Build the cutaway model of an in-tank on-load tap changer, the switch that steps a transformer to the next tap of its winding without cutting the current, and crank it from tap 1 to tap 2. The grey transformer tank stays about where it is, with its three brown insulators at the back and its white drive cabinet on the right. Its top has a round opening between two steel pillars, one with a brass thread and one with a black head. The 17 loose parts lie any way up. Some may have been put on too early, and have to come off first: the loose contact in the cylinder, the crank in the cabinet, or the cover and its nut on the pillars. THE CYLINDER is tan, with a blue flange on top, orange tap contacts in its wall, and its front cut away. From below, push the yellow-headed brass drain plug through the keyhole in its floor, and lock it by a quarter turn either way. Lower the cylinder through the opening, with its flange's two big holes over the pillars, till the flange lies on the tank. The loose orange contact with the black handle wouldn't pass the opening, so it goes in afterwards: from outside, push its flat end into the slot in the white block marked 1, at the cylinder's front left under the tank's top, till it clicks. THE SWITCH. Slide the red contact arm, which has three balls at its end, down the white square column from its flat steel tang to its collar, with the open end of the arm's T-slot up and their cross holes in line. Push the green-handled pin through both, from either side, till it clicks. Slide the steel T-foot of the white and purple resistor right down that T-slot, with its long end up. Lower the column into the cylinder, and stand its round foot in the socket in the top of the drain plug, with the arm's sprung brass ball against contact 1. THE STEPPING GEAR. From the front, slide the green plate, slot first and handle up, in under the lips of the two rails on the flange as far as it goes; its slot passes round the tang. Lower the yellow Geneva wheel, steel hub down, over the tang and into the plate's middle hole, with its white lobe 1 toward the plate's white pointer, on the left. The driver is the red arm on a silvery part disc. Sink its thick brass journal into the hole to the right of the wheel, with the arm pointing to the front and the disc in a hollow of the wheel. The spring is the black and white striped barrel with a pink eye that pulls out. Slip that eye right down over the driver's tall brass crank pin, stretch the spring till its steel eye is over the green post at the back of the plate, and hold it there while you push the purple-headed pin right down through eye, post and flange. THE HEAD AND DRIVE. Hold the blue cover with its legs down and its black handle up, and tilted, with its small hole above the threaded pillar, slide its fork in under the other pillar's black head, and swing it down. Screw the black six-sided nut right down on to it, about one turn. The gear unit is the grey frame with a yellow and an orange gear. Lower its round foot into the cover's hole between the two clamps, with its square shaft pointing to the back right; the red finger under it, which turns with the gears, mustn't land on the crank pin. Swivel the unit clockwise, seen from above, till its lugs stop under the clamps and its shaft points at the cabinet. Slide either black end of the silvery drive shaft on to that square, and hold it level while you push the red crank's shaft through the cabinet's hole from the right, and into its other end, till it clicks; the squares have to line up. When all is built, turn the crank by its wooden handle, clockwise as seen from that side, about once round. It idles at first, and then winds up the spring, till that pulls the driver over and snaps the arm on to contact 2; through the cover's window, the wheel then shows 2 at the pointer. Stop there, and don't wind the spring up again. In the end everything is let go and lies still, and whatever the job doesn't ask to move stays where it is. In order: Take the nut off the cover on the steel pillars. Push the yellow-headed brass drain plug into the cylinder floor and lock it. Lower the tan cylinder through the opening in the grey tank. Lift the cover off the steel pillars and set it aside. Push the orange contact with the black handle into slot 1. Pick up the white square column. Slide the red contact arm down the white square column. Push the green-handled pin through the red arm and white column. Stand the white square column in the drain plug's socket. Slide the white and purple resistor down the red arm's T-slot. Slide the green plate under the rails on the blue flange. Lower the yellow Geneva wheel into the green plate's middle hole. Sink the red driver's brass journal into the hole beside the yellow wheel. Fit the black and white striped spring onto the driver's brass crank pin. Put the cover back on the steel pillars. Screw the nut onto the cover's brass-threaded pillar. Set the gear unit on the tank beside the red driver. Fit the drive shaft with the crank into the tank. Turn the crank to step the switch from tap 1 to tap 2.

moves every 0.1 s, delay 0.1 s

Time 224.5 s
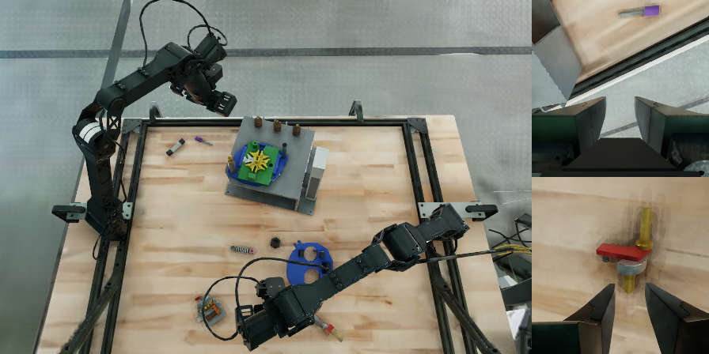C564 R498752266476597502596523513022 L457720409514597520414502550027

R499505500
R498504500
R499505499
R499505499
R499505500
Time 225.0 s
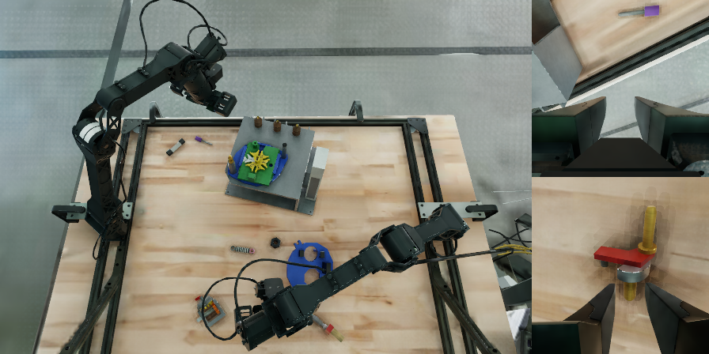C564 R497755266476597502596523513022 L457720409514597520414502550027

R498504500
R499503500
R499502499
hold
hold
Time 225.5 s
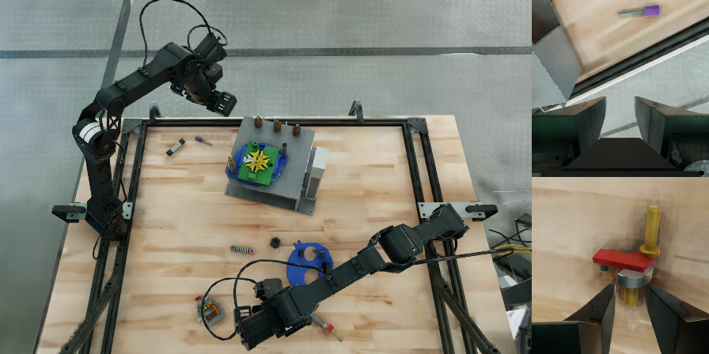C564 R497756266476597502596523513022 L457720409514597520414502550027

R500501500500500500479
R500500500500500501479
R500499500500500500490
R500500500500500500491
R499500500500500500491
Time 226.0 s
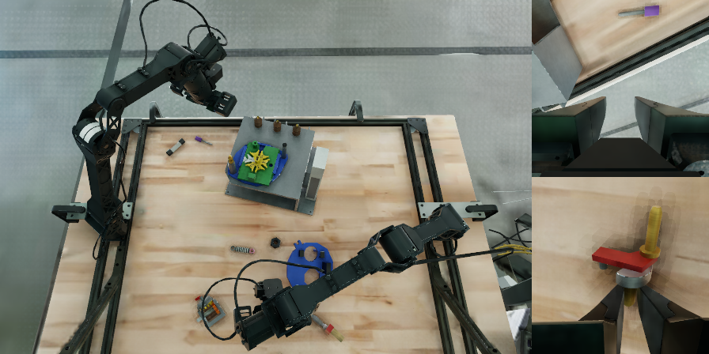C564 R497756266476597502596524513010 L457720409514597520414502550027

R500500500500500500491
hold
hold
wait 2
R500494500 L505495490501504498500
R501488500 L511489480501507496500
